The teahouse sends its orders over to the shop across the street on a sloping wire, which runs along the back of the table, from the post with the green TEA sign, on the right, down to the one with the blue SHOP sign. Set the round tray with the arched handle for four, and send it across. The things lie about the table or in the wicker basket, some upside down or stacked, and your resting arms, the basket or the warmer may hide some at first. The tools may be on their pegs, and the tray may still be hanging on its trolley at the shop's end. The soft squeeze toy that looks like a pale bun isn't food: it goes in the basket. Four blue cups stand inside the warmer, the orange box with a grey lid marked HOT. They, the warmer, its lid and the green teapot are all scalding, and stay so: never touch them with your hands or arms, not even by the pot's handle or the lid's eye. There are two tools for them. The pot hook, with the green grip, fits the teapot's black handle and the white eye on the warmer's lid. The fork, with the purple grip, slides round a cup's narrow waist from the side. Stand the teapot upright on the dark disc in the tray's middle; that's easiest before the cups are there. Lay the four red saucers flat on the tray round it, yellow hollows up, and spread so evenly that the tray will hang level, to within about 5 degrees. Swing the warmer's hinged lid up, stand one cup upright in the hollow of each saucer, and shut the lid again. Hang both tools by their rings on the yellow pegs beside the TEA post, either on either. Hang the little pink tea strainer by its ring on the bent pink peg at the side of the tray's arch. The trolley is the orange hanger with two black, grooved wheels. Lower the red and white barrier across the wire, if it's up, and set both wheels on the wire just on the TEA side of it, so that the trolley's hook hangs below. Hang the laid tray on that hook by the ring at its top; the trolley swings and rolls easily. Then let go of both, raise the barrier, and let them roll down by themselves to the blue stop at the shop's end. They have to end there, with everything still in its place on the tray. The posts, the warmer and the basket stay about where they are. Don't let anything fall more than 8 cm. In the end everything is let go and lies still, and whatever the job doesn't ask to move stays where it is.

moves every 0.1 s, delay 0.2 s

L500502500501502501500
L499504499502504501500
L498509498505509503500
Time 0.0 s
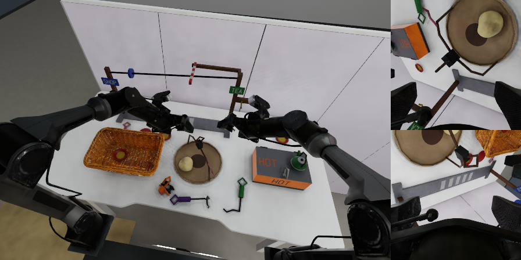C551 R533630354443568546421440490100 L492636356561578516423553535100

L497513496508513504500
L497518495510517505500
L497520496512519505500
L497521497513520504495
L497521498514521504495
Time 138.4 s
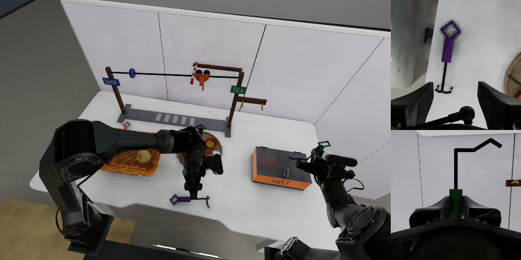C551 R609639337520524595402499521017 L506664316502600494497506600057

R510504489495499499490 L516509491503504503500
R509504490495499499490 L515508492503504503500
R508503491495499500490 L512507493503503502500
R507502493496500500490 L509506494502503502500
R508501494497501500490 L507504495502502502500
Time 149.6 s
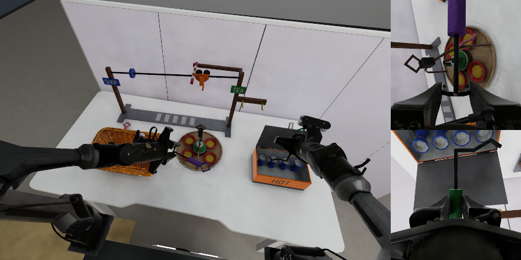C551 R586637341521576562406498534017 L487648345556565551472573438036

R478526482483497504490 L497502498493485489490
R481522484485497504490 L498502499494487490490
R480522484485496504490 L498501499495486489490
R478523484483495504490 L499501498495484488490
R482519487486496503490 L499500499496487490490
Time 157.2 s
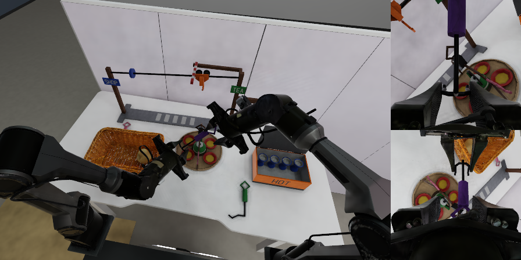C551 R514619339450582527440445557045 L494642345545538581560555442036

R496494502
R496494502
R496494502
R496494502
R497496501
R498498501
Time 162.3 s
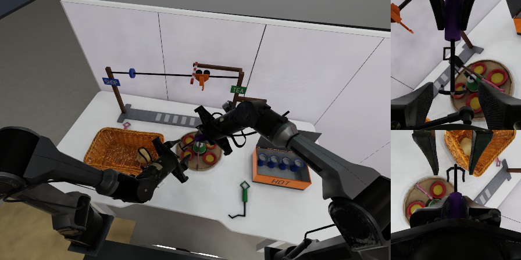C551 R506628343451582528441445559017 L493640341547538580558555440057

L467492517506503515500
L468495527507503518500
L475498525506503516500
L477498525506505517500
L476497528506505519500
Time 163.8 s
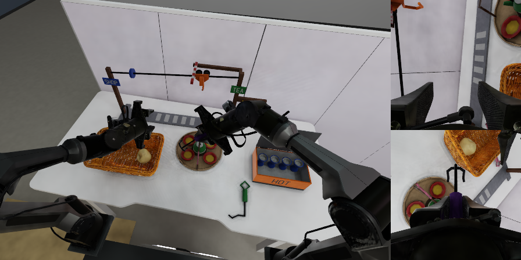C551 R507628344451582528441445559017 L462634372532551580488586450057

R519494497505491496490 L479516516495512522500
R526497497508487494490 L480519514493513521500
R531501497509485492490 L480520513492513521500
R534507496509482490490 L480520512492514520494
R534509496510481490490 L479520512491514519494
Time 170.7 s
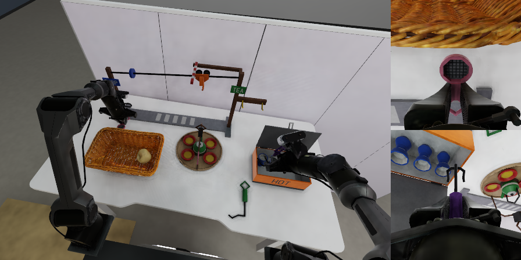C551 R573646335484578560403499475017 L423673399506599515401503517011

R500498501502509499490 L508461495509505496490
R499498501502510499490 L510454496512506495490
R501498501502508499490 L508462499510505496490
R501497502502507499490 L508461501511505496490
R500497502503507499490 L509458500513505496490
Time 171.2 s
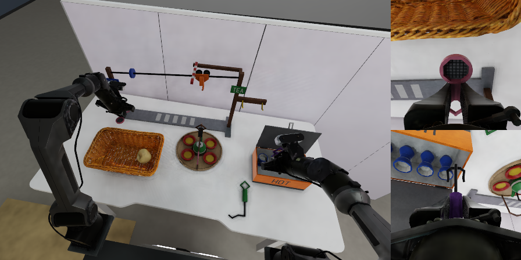C551 R573647335492579561401499488017 L426659397513596525403507524011

R500497502503509500490 L510453500516506496490
R500497502503510500490 L511450498517506497490
R499497502502510500490 L512449496517506497490
R499496503502508500490 L510456495515506497490
R499496503502509500490 L512463486513507497490
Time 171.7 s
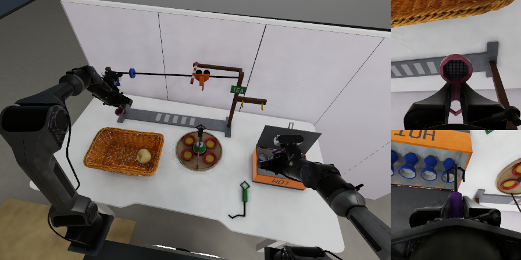C551 R572647334500579561400499501017 L430641396520588543406505534011

R498497502502510500490 L514468477511508497490
R499498502502509500490 L512475479508507498490
R500501502501508499490 L512482474506507498490
R499505501501506499490 L513488467504507497490
R498508500500507499490 L515492461503508497490
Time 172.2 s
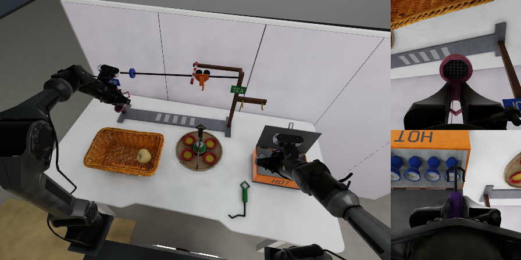C551 R572647334507578562401498513017 L435633388527583549410504543011

R499507500500505499490 L511492473503506498490
R499512501500503498490 L511493472503507498490
R499517501 L513494466502508497490
R498522501500501498490 L515495459502509497490
R497516502 L513495468502507497490
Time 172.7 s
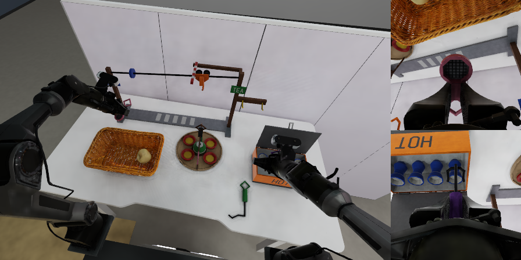C551 R572652334513578561402500521017 L439632373535580549415505552011

R497514504 L513495467503507497490
R497515504 L514495464504508497490
R497517504500499501490 L516495460504509497490
R497513503 L513496468504508498490
R497509504 L512495472504507498490
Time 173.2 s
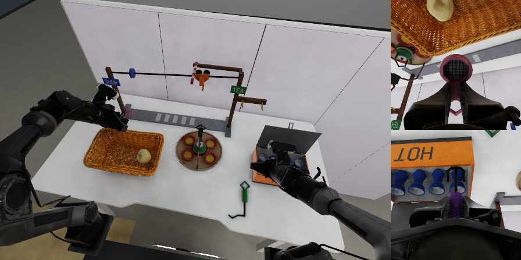C551 R572659334514578561402500522017 L444632359541577548421505561011

R499506505 L510495476504506498490
R500504505 L510495477504505498490
R499504504 L509496480503505498490
R499503504 L508496483503504498490
R499502504 L507496487502504498490
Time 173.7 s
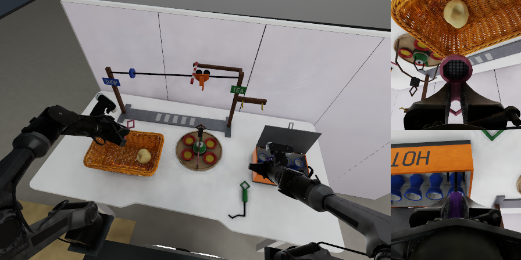C551 R572661335513578561402500522017 L447632350545574549425502566011

R499501503 L507496488502503498490
R499500504 L507496489502503498490
R499500504501499499490 L506496489502503498490
R499500505 L506496489502503498490
R499499505 L506496490502503498490
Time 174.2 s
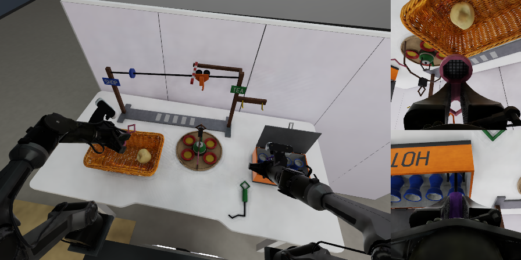C551 R572661336514578561402500522017 L448632346547573550427501568011

R499499504 L505496493
R498499503 L504496496
R498499503 L504495497
R498499503 L504496497
R498499503 L504496497
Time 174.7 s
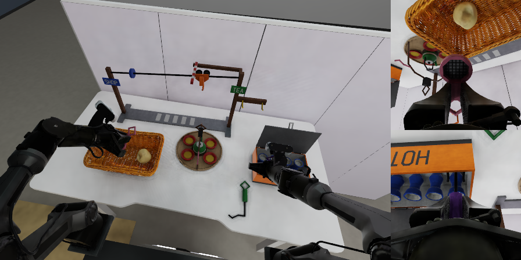C551 R572661336514578561402500522017 L449632345548572550428500569011

R499499503 L503496498
R499499503 L502497499
R499499502 L501498500
L500498501
L500498501
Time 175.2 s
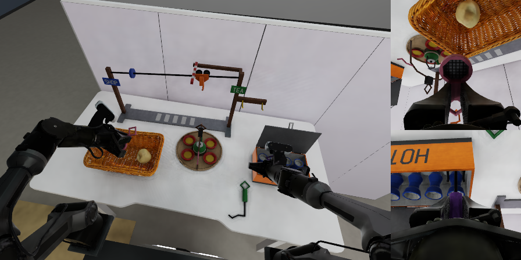C551 R572661337514578561402500521017 L450631344550571549429501570011

L500498501
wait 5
R500500503
R501500505
R502500510
R504500514
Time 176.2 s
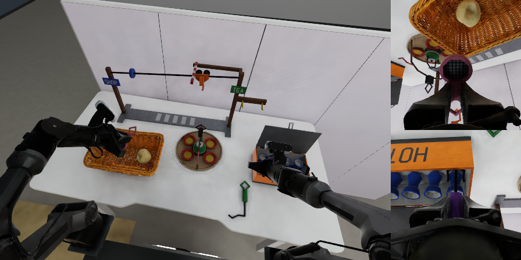C551 R572661338513578561402500521017 L450630344550571550429501570011

R505500516
R505499517
R504499516
R504499516
R503500513
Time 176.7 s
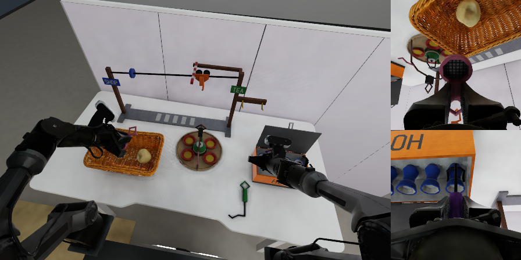C551 R573661345513578561402500521017 L450630344550571550429501570011

R503500510
R502497505
R501493501
R501492500
R501491499501501500490
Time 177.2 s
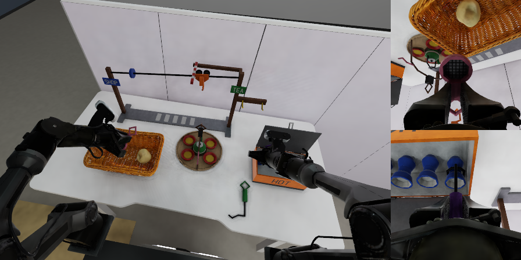C551 R574661348513578561402500520017 L450630344550571550429501570011

R502488499
R502485499
R502473498502501498490
R501462496
R500451495
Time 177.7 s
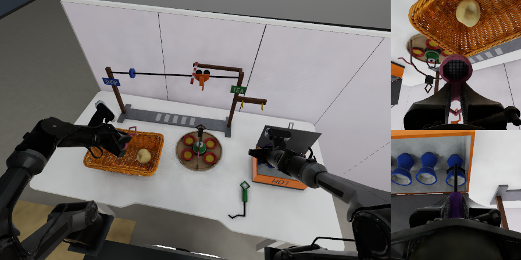C551 R574657348513578561402500521017 L450630344550571550429501570011

R499446493
R498455493
R498466493500498501490
R499481495
R499490496
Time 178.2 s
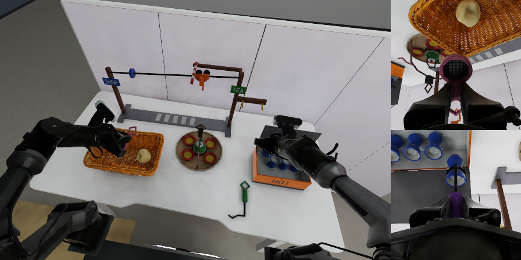C551 R574639347515577562403500523017 L450630344550571550429501570011

R500494498
R501494499
R501494499
R501494499
R501495499
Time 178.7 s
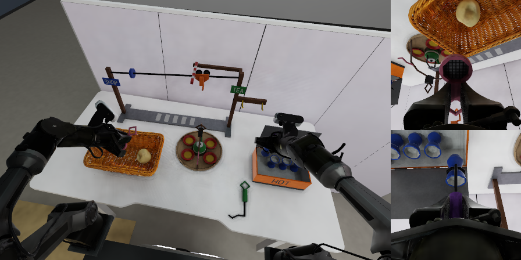C551 R573638346513578561402500521017 L450630344550571550429501570011

R500497500
hold
hold
hold
hold
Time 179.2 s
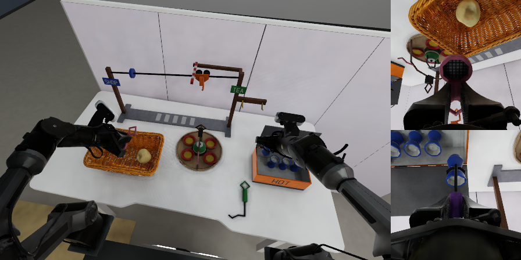C551 R573637346513577562402500521017 L450630344550571550429501570011

R495498500
R491496499500498500490
R480492498500496500490
R471489498500493500490
R464487498500492500490
R461486497500491500490
R464487497500492500490
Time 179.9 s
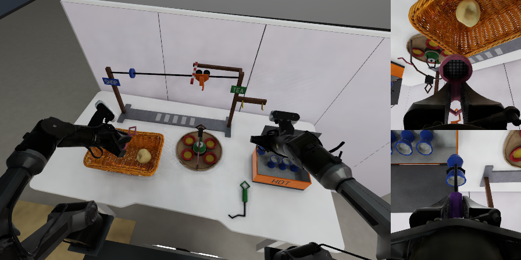C551 R563633345508578563401499513017 L450630344550571550429501570011

R463488497500493499490
R462488497499493499490
R461489497499493499490
R460491498498493498490
R459492499498494498490
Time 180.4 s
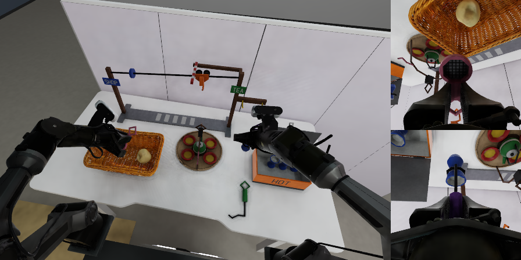C551 R548626344500577564400498503017 L450630344550571550429501570011

R460493499499494498490
R460494501499495498490
R459495504499496498490
R461496505499496498490
R461499508499497498490
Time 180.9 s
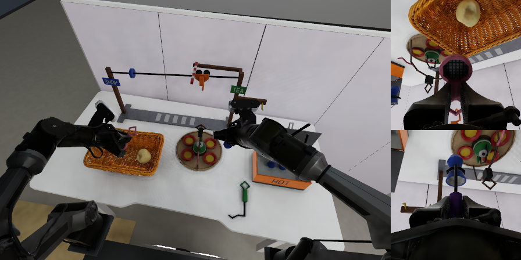C551 R531621344495577563400498494017 L450630344550571550429501570011

R460501510499498498490
R461502511
R461503513500498498490
R461504514
R461504515
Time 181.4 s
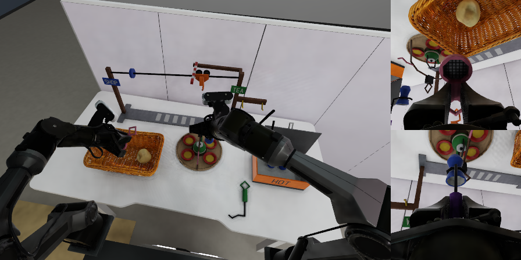C551 R513619348492578563401498490017 L450630344550571550429501570011

R461507517
R461509518500501499490
R471510515
R477517517500504499490
R481524521500507498490
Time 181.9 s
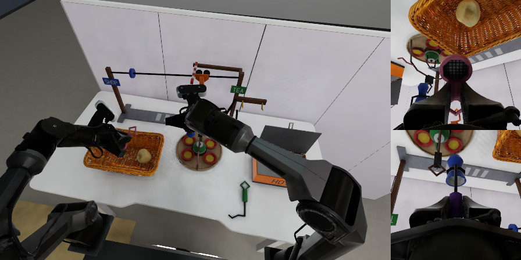C551 R498620355492577563401498489017 L450630344550571550429501570011

R489533525500510498490
R497539525499511498490
R503535521499510498490
R505534522500510499490
R505532522501509499490
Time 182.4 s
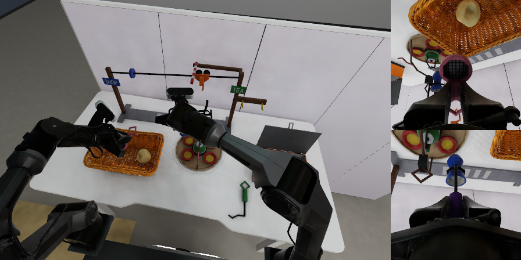C551 R494632363501579562400499502017 L450630344550571550429501570011

R504531521501508499490
R503524516501506499490
R502520514501504500490
R502517512502503500490
R501516512502503500490
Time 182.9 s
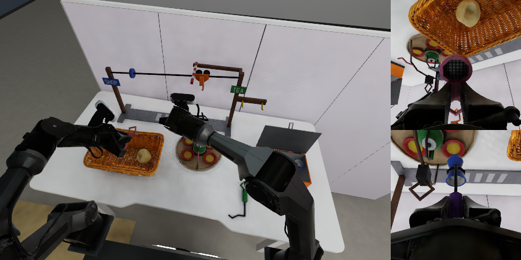C551 R495642369507579561401500512017 L450630344550571550429501570011

R502515510501503499490
R502514509
R501511507
R501510507501502499490
R501510507
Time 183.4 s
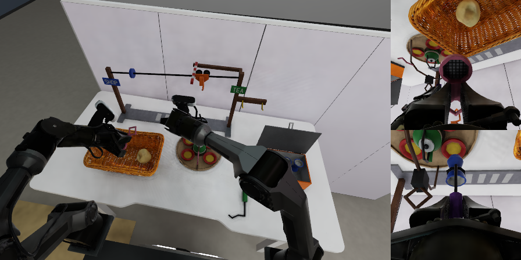C551 R496646372509578561401500515017 L450630344550571550429501570011

R502511507
R502510506
R502507505
R501506503
R501506502
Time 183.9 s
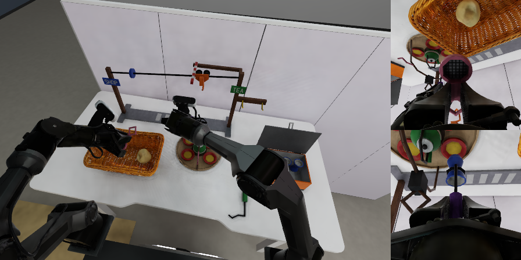C551 R496648373510578562401499517017 L450630344550571550429501570011

R501506502
R501506502
R501505501
R501504501
R501503500
hold
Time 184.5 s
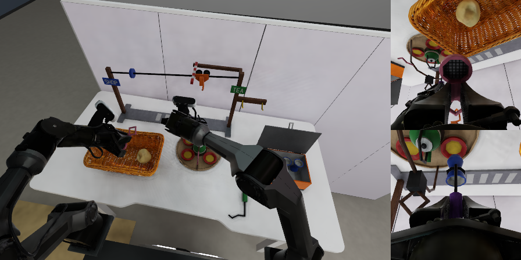C551 R496649374510578562401500517017 L450630344550571550429501570011

hold
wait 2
R501505500
R501509501500501500490
R501516501
R502520502
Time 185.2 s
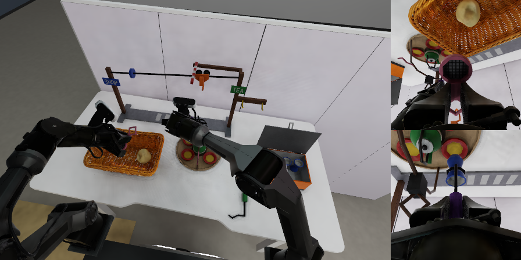C551 R496651374511578562401500517017 L450630344550571550429501570011

R501519502
R501516501
R500511501
R499509500
R500506500
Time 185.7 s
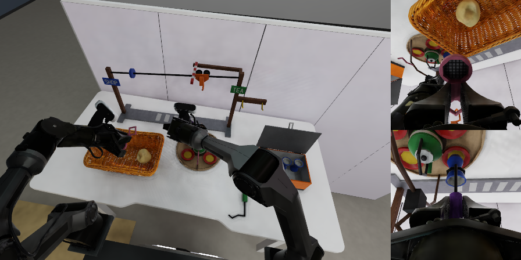C551 R497658374511578562402500517017 L450630344550571550429501570011

R500504500
R500502500
hold
hold
R500502499
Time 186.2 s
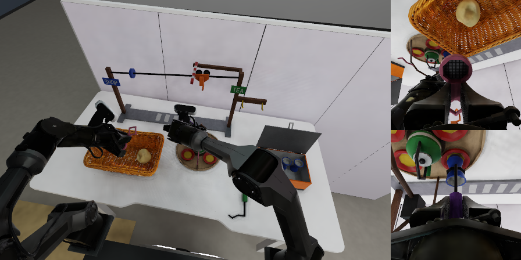C551 R497659374511577562402500518017 L450630344550571550429501570011

R498501494
R495500490
R495500485
R493497480
R493495477
R494493477
R495492482
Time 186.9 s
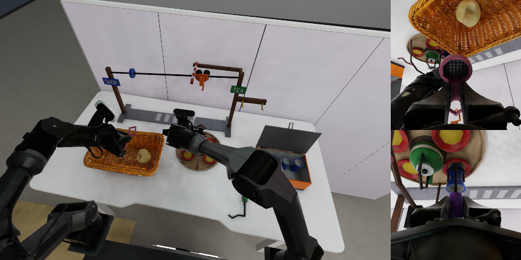C551 R496662368512578561402501518017 L450630344550571550429501570011

R496492486
R498490490
R499487493
R501477492501499501490
R502469490500498500490
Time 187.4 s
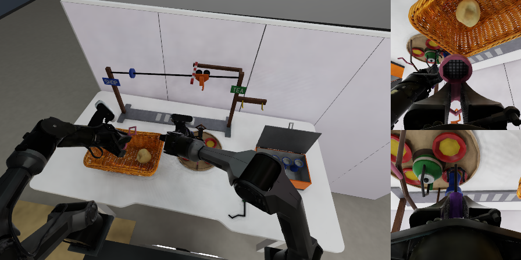C551 R494661364511578562402500517017 L450630344550571550429501570011

R504460484500493500490
R505455477499489499490
R505453470499483499490
R505455466499478499490
R505457463499476499490
